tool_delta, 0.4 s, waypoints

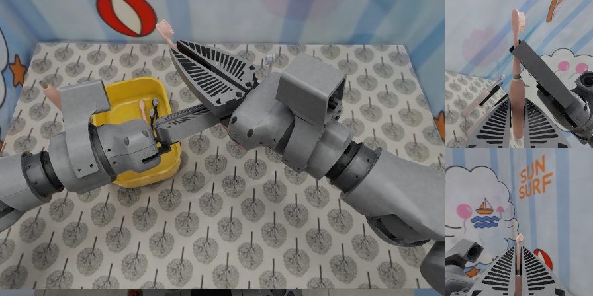R -52 291 267, -78 -1 62, 62 4 78, 8. L 5 361 226, 90 6 43, 34 -72 -61, 26. Base. Camera 580, 1 91 40, 100 -1 0

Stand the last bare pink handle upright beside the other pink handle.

R519505519500501500492 L498501497499500499474 B500500500
